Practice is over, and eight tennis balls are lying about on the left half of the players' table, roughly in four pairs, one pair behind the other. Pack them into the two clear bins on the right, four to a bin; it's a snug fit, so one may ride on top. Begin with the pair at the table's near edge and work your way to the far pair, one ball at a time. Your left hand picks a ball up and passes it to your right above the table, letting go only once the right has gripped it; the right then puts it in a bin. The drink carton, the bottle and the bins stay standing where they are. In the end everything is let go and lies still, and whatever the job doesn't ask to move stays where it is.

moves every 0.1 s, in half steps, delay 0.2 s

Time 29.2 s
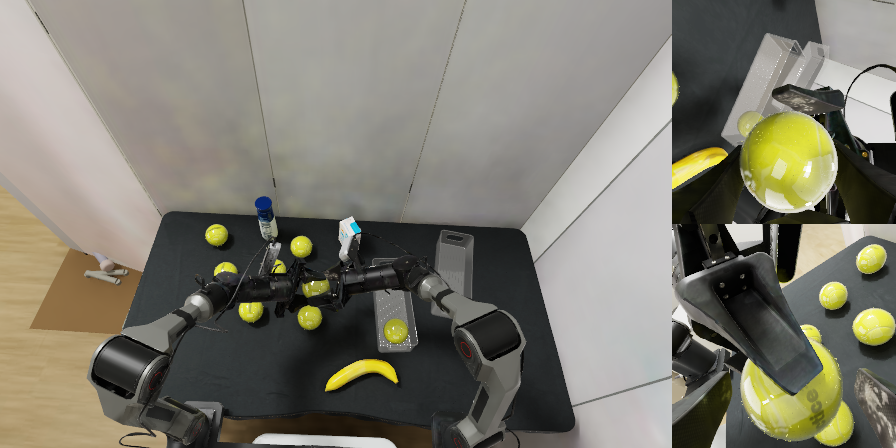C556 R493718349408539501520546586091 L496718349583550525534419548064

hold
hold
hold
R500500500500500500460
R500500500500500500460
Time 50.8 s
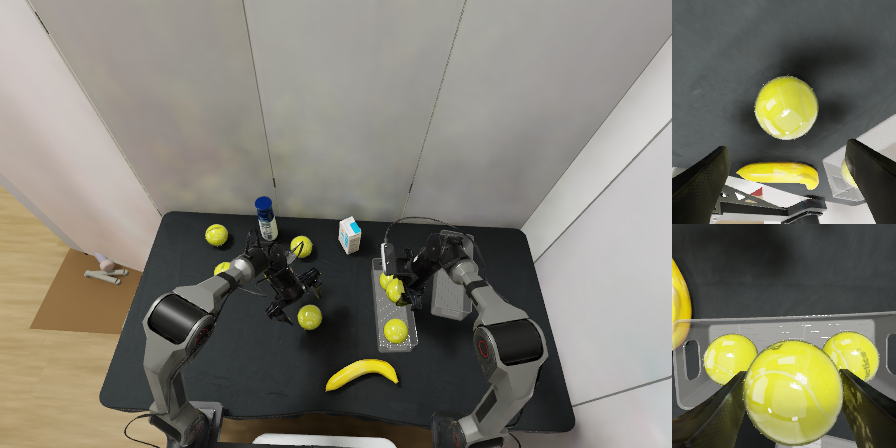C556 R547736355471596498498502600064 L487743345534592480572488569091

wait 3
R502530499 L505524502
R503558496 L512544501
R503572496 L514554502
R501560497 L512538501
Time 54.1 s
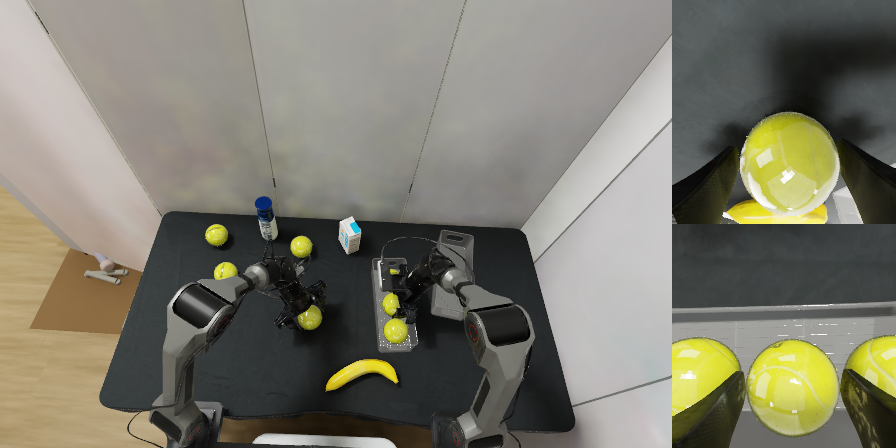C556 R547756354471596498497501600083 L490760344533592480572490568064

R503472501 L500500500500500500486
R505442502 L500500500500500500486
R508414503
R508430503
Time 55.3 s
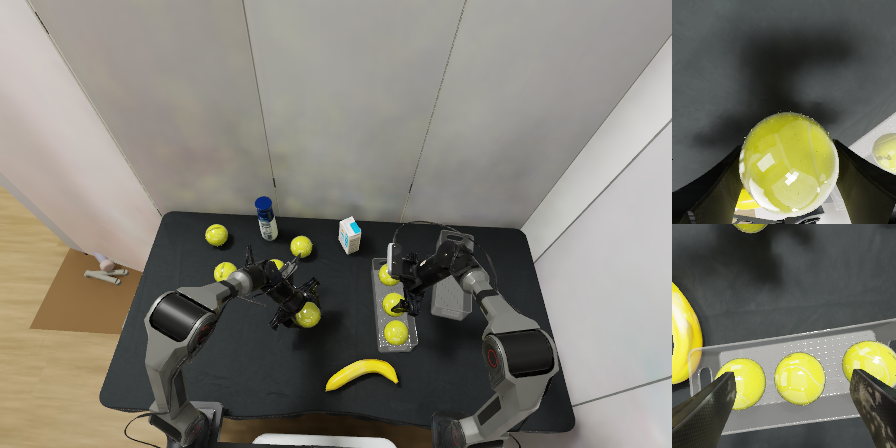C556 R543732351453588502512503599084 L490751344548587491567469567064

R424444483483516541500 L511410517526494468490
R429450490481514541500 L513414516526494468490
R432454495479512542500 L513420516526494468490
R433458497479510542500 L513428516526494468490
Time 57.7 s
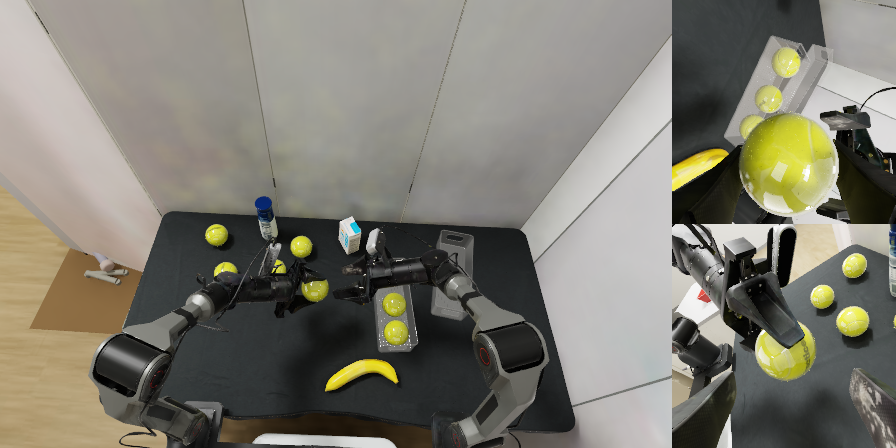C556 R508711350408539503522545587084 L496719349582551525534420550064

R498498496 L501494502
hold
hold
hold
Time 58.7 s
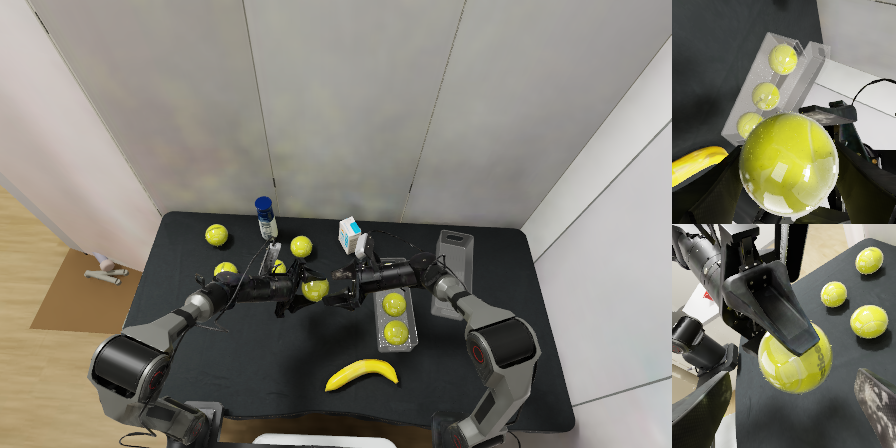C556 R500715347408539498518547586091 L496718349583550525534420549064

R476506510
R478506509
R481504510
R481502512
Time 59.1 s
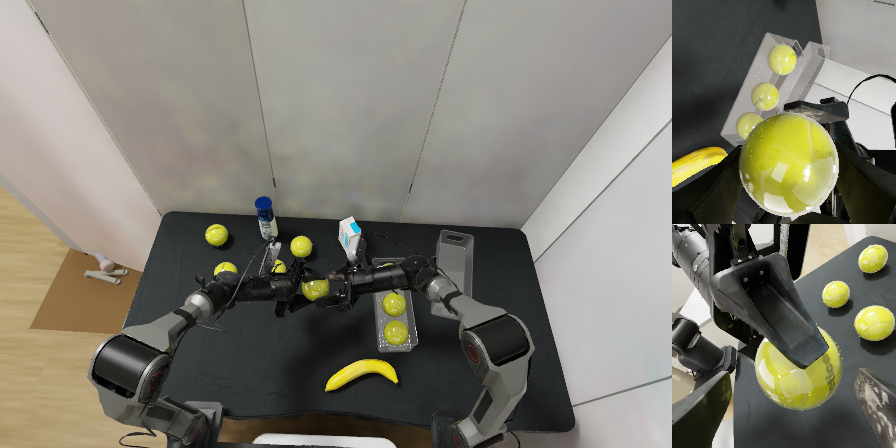C556 R496716347408539499519547586091 L496718349583550525534420549064

R483502511
R483502511
R488502511
R492500511
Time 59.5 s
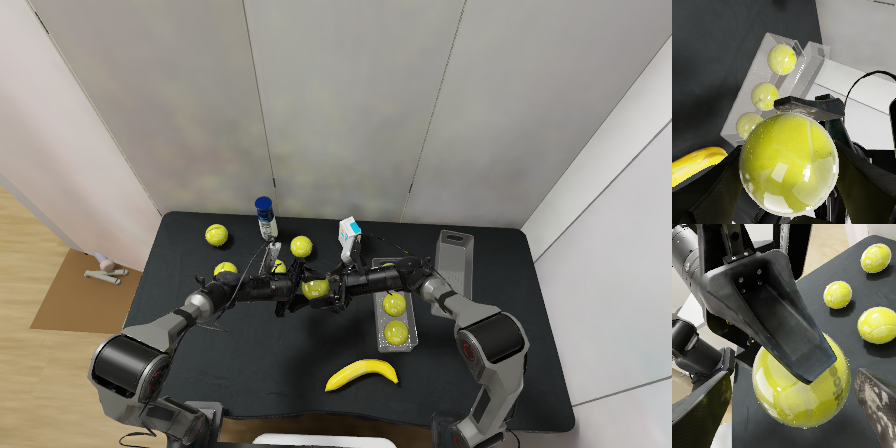C556 R494717347408539499519547586091 L496718349583550525534420549064

R497498511
R499496512
R499496512
R499496512
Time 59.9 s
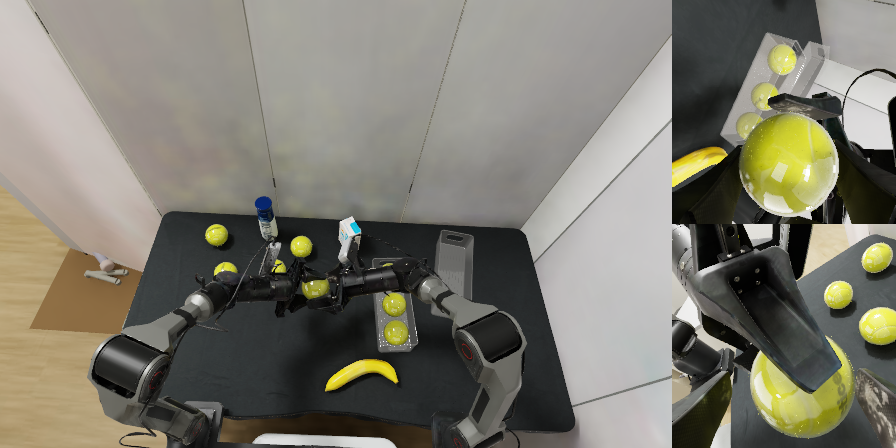C556 R493718347408539499519547586091 L496718349583550525534420549064

R500498509
R500500504
hold
hold
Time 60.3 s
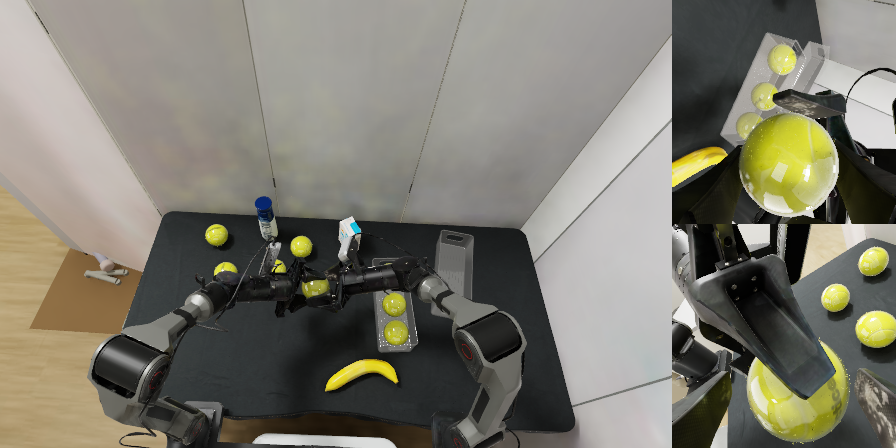C556 R492717348408539501520546586091 L496718349583550525534420549064

hold
hold
R500500500500500500460
R500500500499500498460
R500500500499500498472
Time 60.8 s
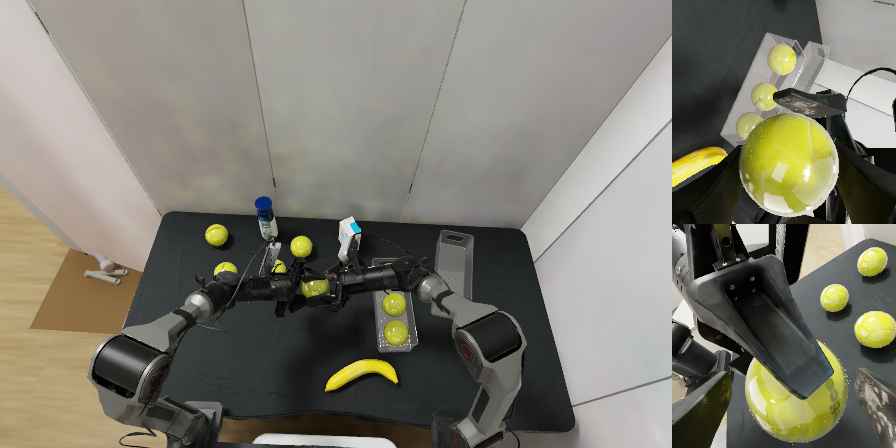C556 R492717348408539501520546587077 L496718349583550525534420549064

R499498498500498500486
R499498498498498501486
R501500497498498501486
R501500497
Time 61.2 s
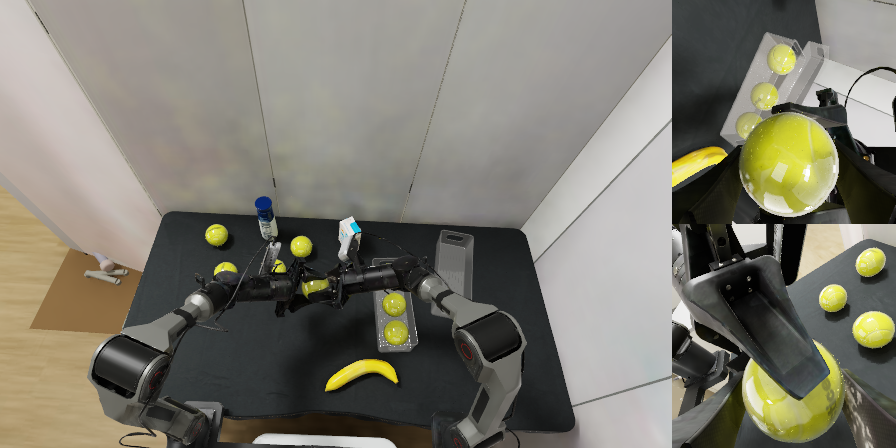C556 R492717349408539501521546587064 L496718350583550525534419549064

hold
hold
R500498496
R500498496
R500498496
R500500496
R500500496
R500500496
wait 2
L500502500500500500529
L500500500500500500529
L500502500500500500520
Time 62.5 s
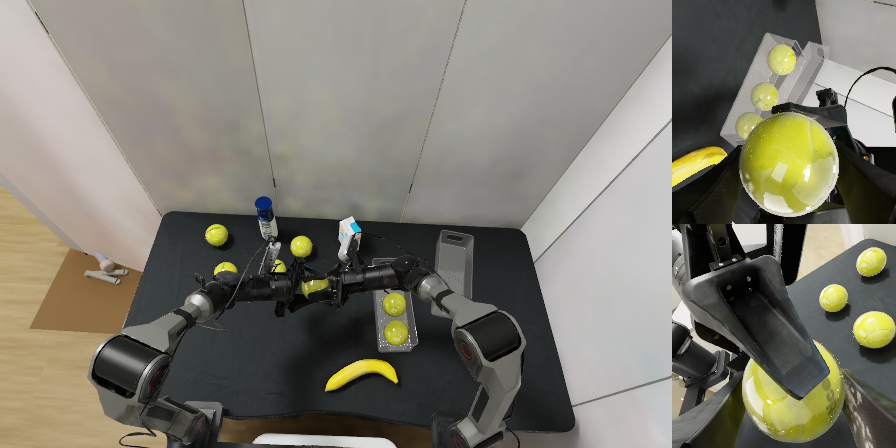C556 R492717348408539500520546586064 L496718350583550525533420549072

R501504506
R529510503503502485490 L472500510495498507500
R555518498507500474490 L443500521490494515500
R568516496507498469490 L432498524485492519500
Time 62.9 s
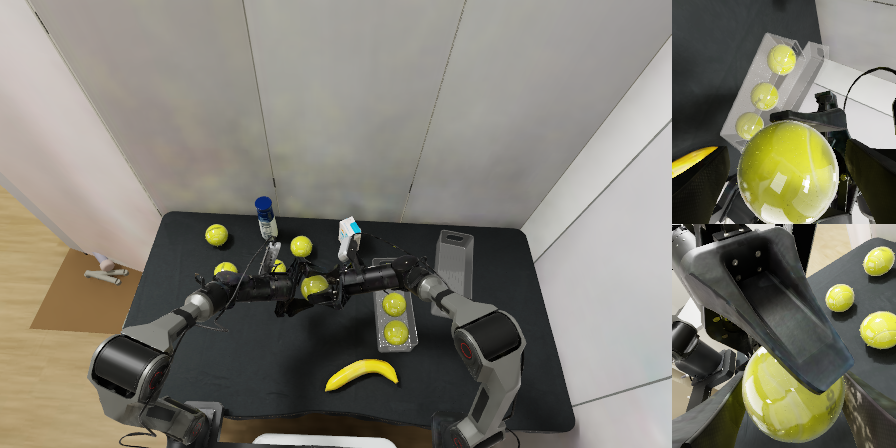C556 R493717347408539498518547587064 L496718350583550525534420549092

R580510499508498469490 L426504523483494520500
R587506498507496467490 L423510522479494520500
R585504494507496469490 L427514520481496519500
R584502492507494469490 L427524520479496520500
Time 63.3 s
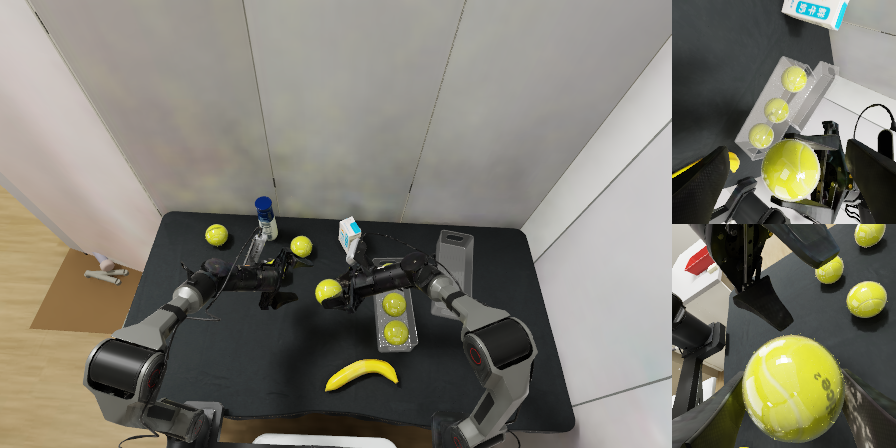C556 R505721346417555496523541588064 L483718355576561525539428557092

R588498495508494469490 L425534521477494521500
R582496498509496470490 L430536521476494519500
R575496501511496469490 L425536521477494521500
R570500504510494468490 L423534522480494522500
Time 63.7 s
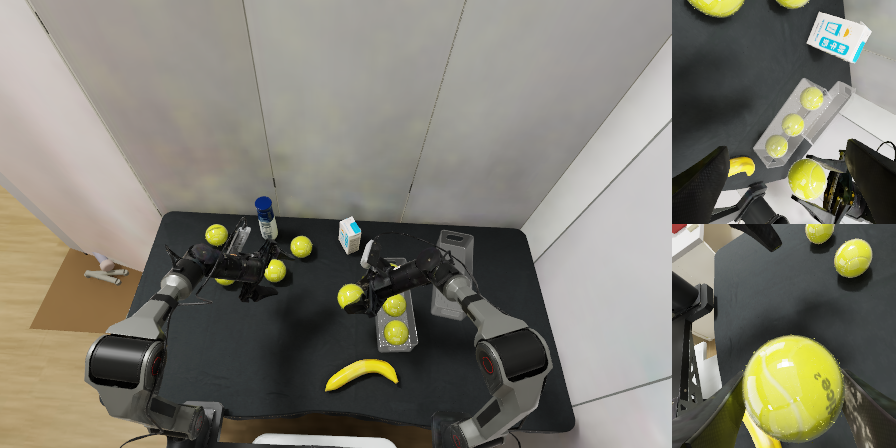C556 R518722343428569494526535590064 L471721360568571520545439565092

R564500505509494470490 L427532520482492521500
R558504508509494470490 L423532520483492520500
R553506511511494469490 L421532521484492522500
R547504512512496471490 L424530519484492522500
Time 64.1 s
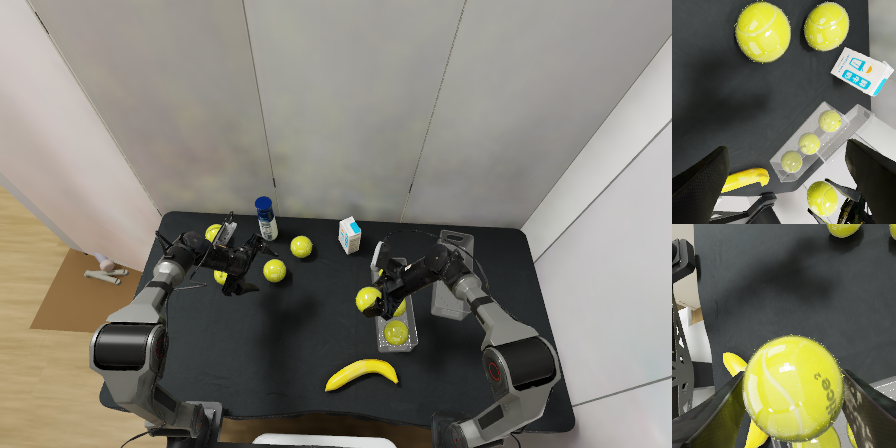C556 R529724342442581492527528592064 L459725364559579516548450572092

R542506512514496470490 L423530520484492522500
R539508514514494470490 L419530522485490524500
R532508515512492471490 L423530520487490523500
R530510514514492470490 L423532520487490523500
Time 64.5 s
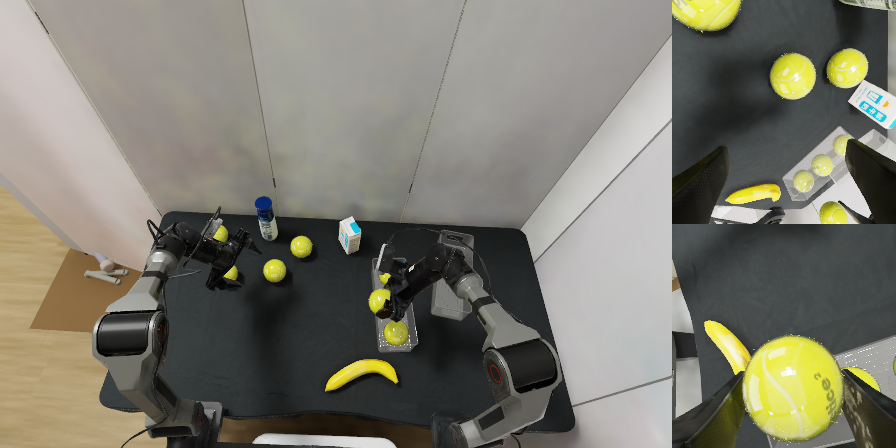C556 R536727342457590493527521594064 L447729368549586513551460576092

R527514513512494471490 L424534519487490523500
R523516513510494472490 L429534519486490521500
R516510517510496481490 L450526513490492516500
R511512517510498484490 L462530509491494514500
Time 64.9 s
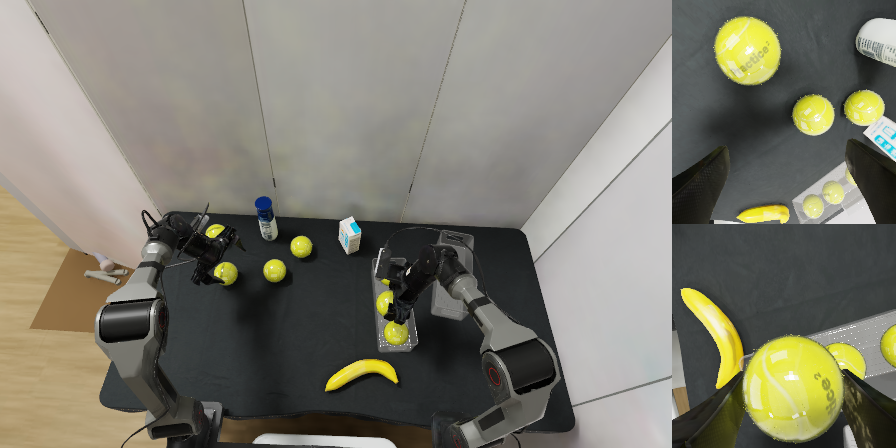C556 R541730342473596494525513596064 L435734372537592510552471580092

R507512517509498486490 L471532506490494512500
R504512516509498486490 L475532508492494511500
R502512517508498489490 L477530508492494511500
R502510517509498491490 L480524508496494509500
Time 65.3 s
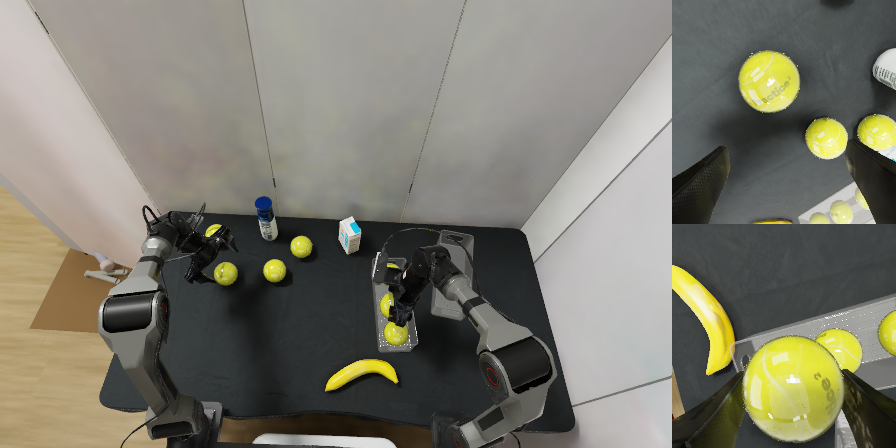C556 R543732342483598494523510597064 L430738373532595506551477583092

R500508518510500493490 L481520507496496509500
R499506516511500494490 L484520508497496508500
R499508516509500495490 L485520510497496508500
R500510513508498494490 L483520511497494508500
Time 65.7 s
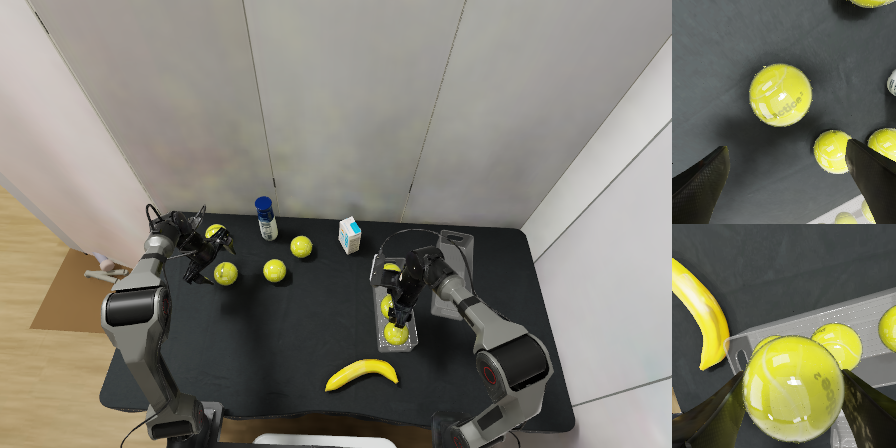C556 R544733342488599496523507597064 L428741374528596504551482584092

R499508512506498495490 L485514510499494507500
R498506513 L490510507500496504500
R498504513 L492506506
R498502513 L494506505
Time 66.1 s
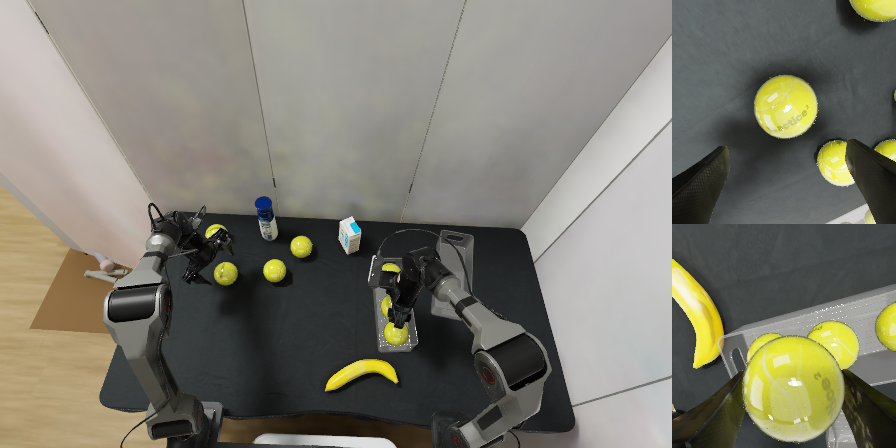C556 R544734342491600496522506597064 L427743374526597503550484585092

R497500511505502502490 L494506505
R497500511 L494506505
R497500506 L495504503
L496502502
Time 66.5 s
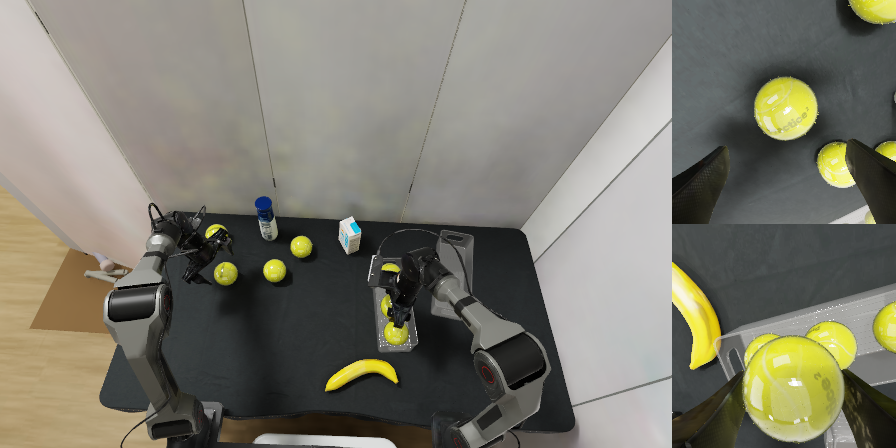C556 R544734343491600498522504597064 L426744375525597503550484585092

hold
hold
hold
hold
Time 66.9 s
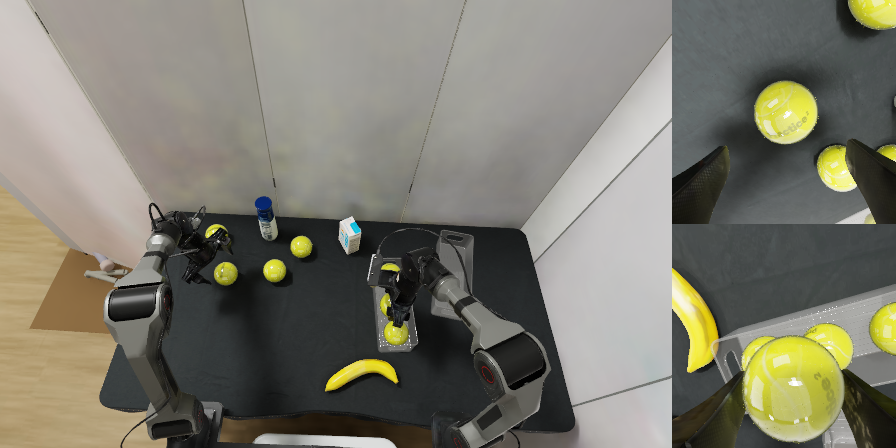C556 R544735344491600499522503597064 L426744375525597503550484585092

R503516501 L504526503
R505530502 L505546506
R505538502 L506556508
R504526500 L509542500
R503522501 L512534498
R503518501 L512532498497502499500
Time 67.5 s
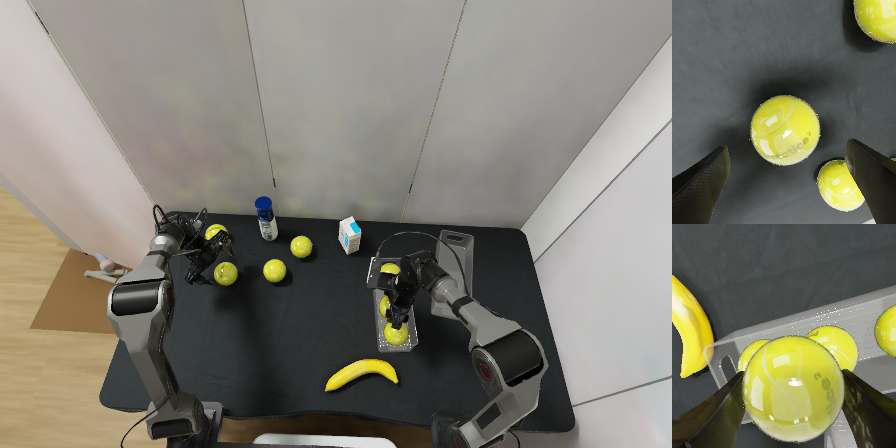C556 R544739344491600499523503597064 L425750377524597504549484586092

R504520500 L514532497
R504518500 L513530495
R504516500 L511526494
R504514500 L511524494
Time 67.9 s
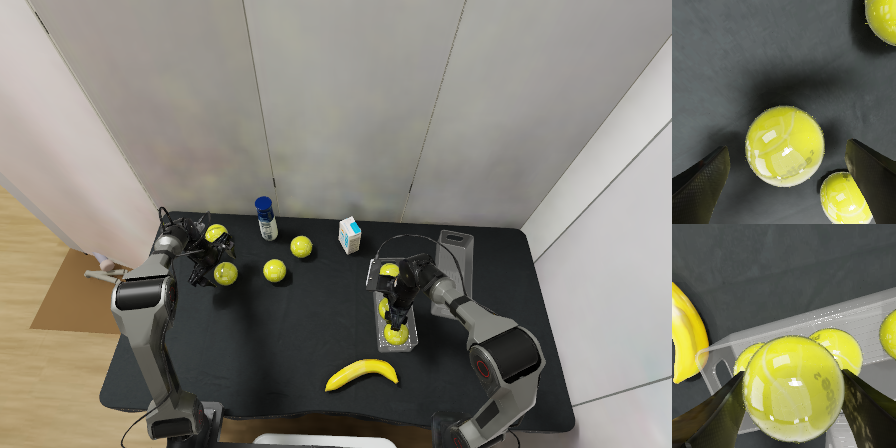C556 R544742344491600499522503597064 L426755378523597504549485586092

R504514500 L511522494
R504512500 L512522494
R504510500 L512518494
R504506500 L511512492
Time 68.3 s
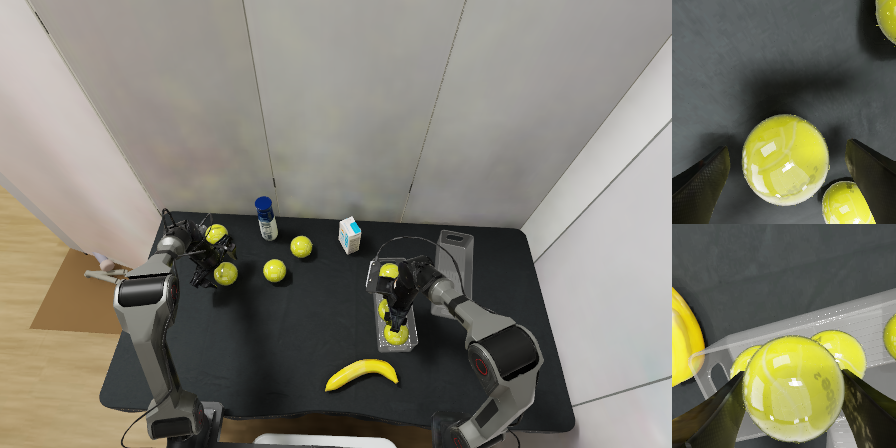C556 R544744344491600499522503597064 L426758378523597504548485586092

R504504498 L511508492
R505504497 L511506490
R505504497 L511506490
L511506490
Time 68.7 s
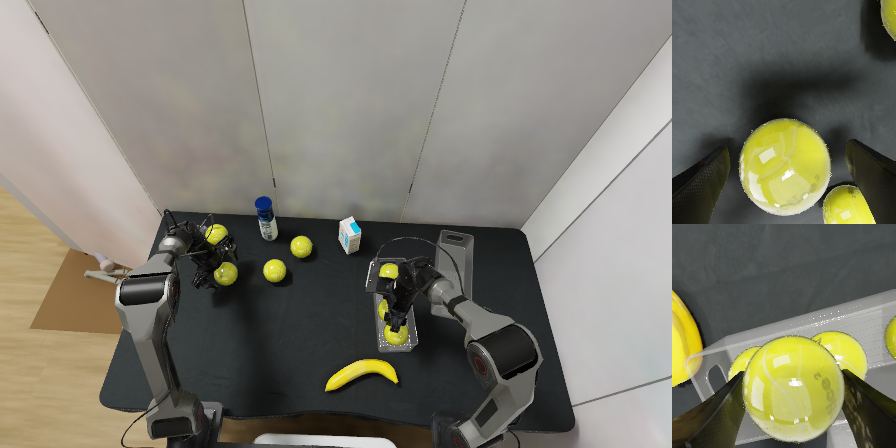C556 R544745344491600499522503597064 L426759378523597504549485586092

L508504494
L505502497
hold
hold
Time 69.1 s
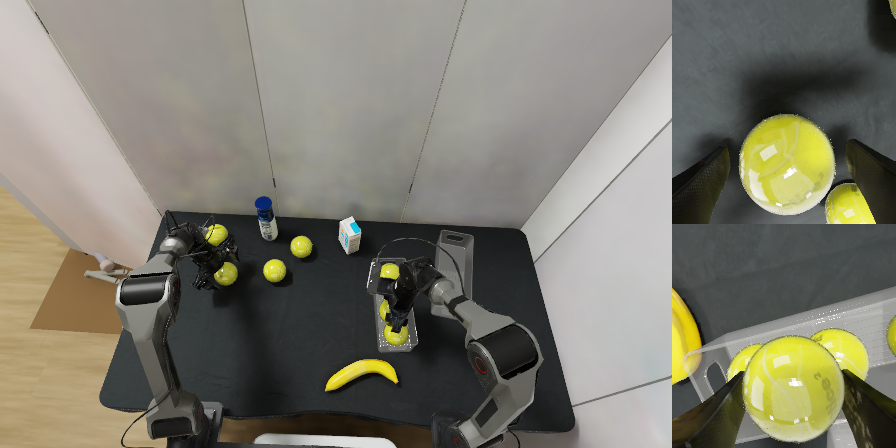C556 R545745344491600499522503598064 L427760377524597503549485586092

hold
hold
R498498501501498502526 L500500500500500500460
R498498501501498502526 L499500498500500500460
R498498501500500500518 L499500498500500500472
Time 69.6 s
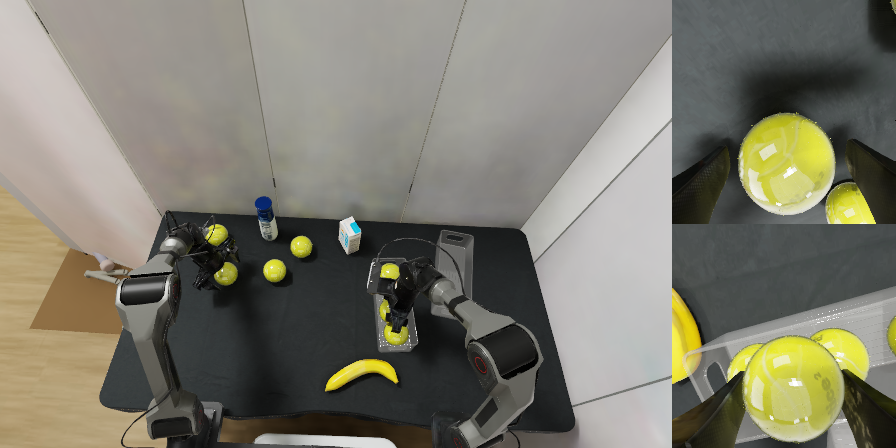C556 R545745344491600499522503598071 L428760377524597503549485586078

L498500501500500500486
R500470500500502504500 L498498501500500500486
R500438500498502510500 L498498501500500500486
R500432500498502510500
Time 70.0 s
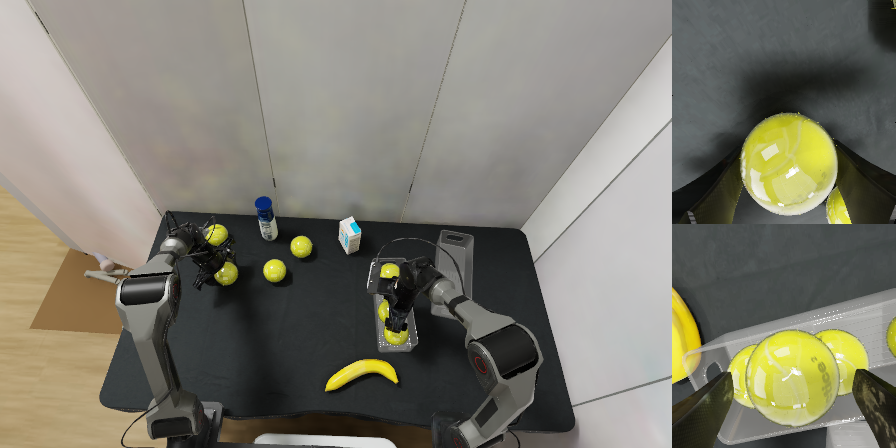C556 R544745344490600499521503598088 L428760377524597503549485586064

R495438498498502517500 L512472494505502493490
R489450497497504524500 L527448483510506485490
R485456497496506527500 L534432482515508481490
R476454497495506530500 L549432481517508480490
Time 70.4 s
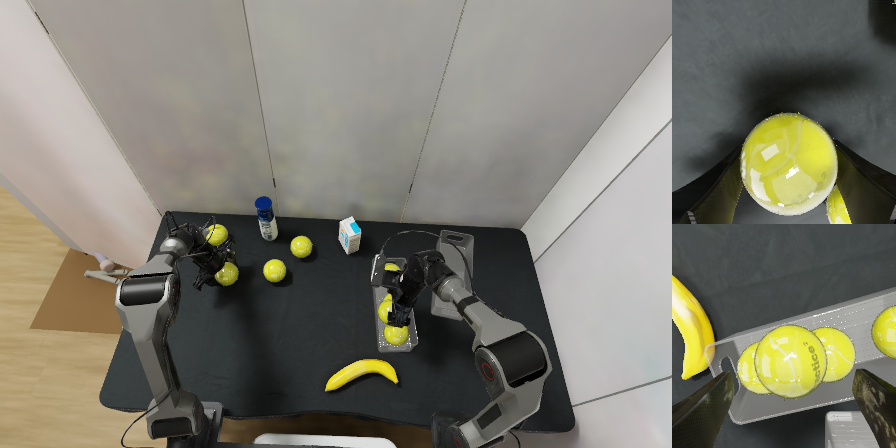C556 R544736344482598498524506597088 L430758376527596504550483585064

R470452495496506531500 L559438476514508479490
R468450494496506531500 L565446473512506480490
R462450497498506530500 L572450474512506480490
R458452497498506530500 L578452473515506481490
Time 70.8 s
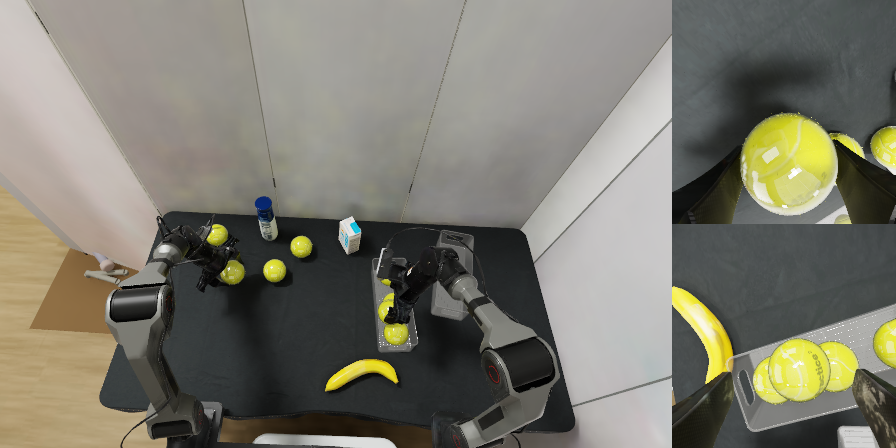C556 R541731344468595497527513596088 L436749373536593510550472581064

R458454497498504530500 L576454474515506481490
R457456500496504531500 L576454476515508481490
R458458502497504533500 L574454477515508481490
R459460503496506531500 L574454477516508483490
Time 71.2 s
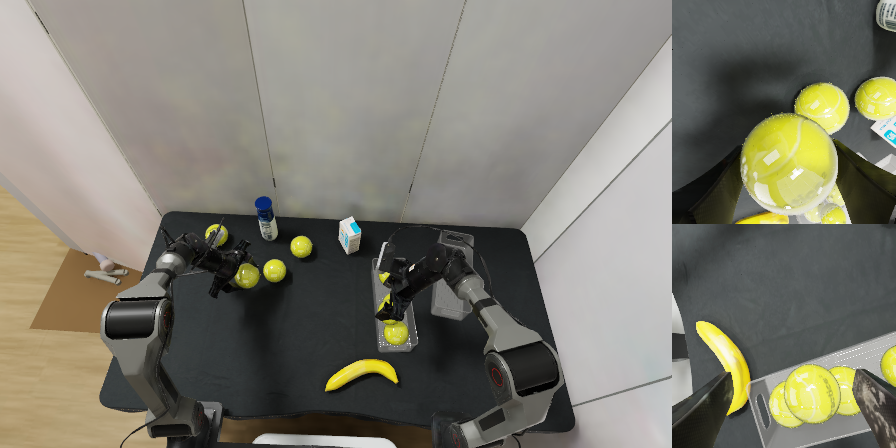C556 R534724344451587497529520594088 L450742367548587514550460577064

R459466503496504531500 L574452477517506480490
R459470503496504531500 L576452476518506479490
R462476504494504532500 L573452475518508479490
R460482505493504531500 L573452475518508479490
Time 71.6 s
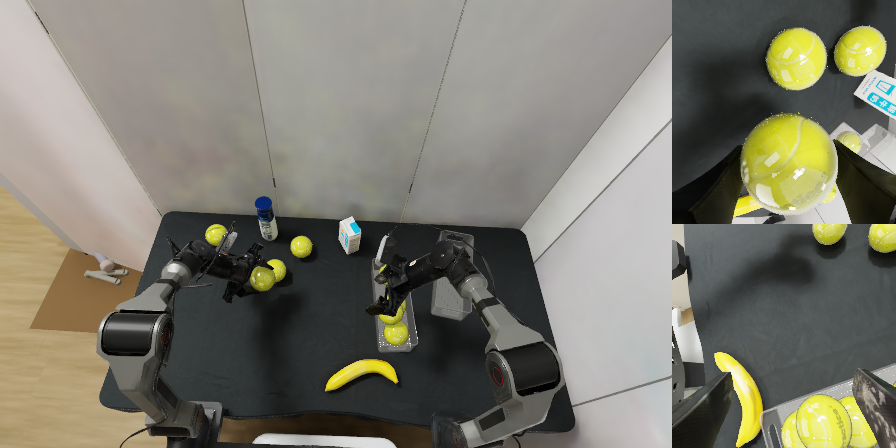C556 R527718345436577498528526592088 L462735362558580518548449572064

R458486506492504531500 L574450473518508479490
R458486506493504531500 L572452474518508479490
R456486507494506532500 L574452473519508476490
R455484510494506532500 L574452473519510476490
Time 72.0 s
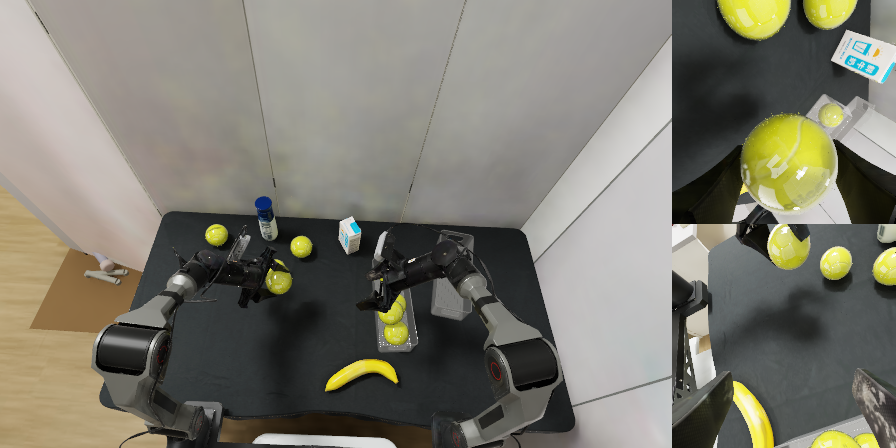C556 R521716346424565498526534591088 L474729358567571522545438565064

R455486510495506530500 L568456476517508477490
R467490506497502520500 L548464484514506484490
R470492502498502517500 L541470488511504487490
R470492500497500515500 L537474489511504487490
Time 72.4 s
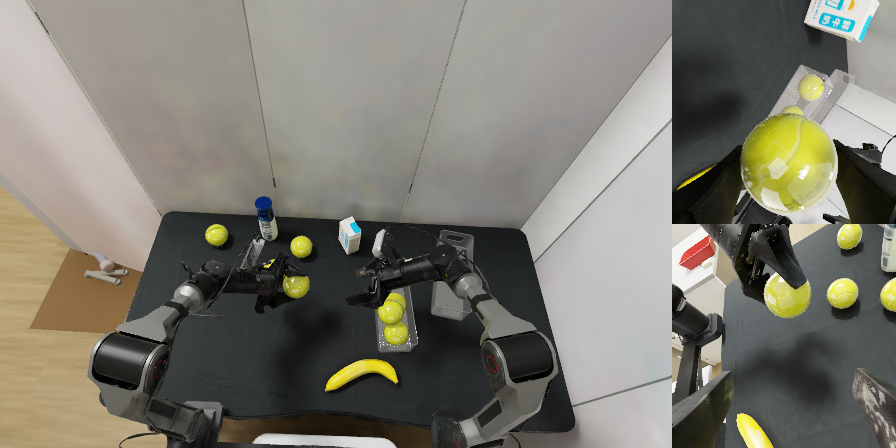C556 R515713349415552501525539589088 L485724353576561524540428557064

R470494500497500515500 L536476488510504488490
R472494499496500513500 L532476488509504491490
R477496499497500511500 L527478491509502491490
R480496497498500510500 L520480492507502492490
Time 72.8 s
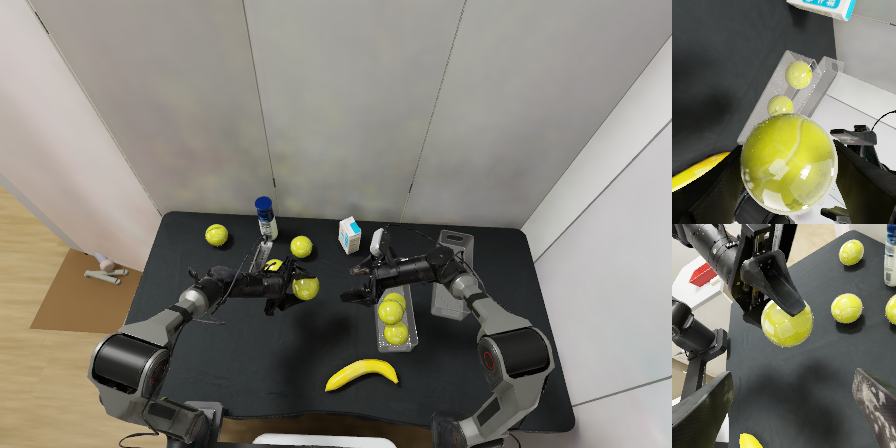C556 R511712349411545501523542588088 L491722351579556524537424553064

R482498496497500508500 L519482493507502492490
R482498496499498507500 L519482493506502495490
R482498496499498507500 L519482493506504495490
R483498498499498507500 L517482493506504495490
